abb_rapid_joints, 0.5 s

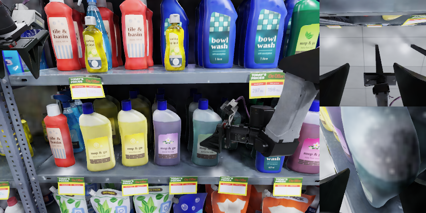R joints 7 128 47 71 -52 -7, 437 -145 -256, 51 85 -10, 86 -51 0, 87. L joints 12 85 111 -88 5 11, 270 378 25, 48 2 -88, 0 -100 -2, 87. Camera -143 5 76, 94 5 -33, 4 -100 -2
T_ROB_R: MoveAbsJ [6.8,127.8,47.3,71.2,-51.8,-7.2], vmax, fine, tool0;
T_ROB_R: g_MoveTo 87.0;
T_ROB_L: MoveAbsJ [11.8,84.9,111.4,-88.1,4.7,10.8], vmax, fine, tool0;
T_ROB_L: g_MoveTo 87.0;

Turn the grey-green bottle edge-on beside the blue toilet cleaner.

T_ROB_R: MoveAbsJ [8.2,129.0,49.9,68.4,-49.7,-7.2], vmax, fine, tool0;
